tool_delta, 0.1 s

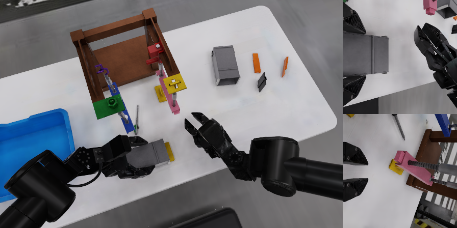R 68 761 264, -44 55 70, 75 -20 63, 24. L -72 764 146, 66 71 23, 32 0 -95, 72. Camera 817, 0 94 35, 100 0 0

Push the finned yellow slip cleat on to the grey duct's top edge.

R509496518490508514499 L500500500500500500459
